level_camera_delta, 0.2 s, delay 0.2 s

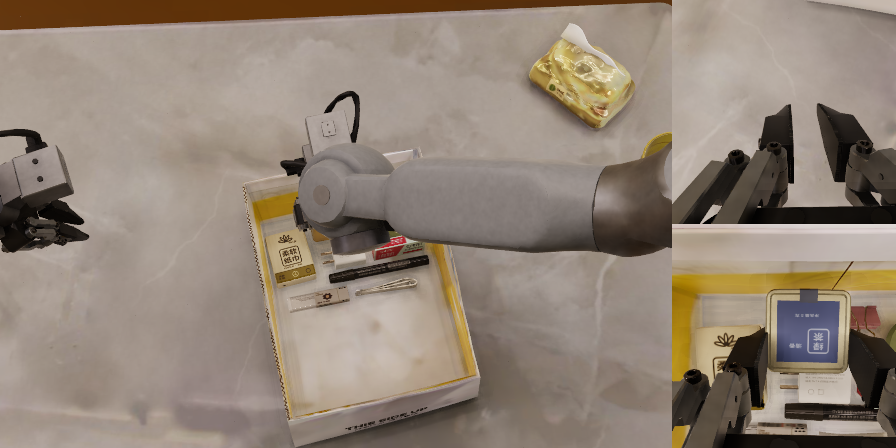R -11 1002 453, -7 94 34, 98 0 22, 46. L -285 850 368, 38 91 17, 38 1 -93, 20. Camera 1064, 0 92 40, 100 0 0

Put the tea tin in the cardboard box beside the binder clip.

R499516498500500500486 L500500500500500500499
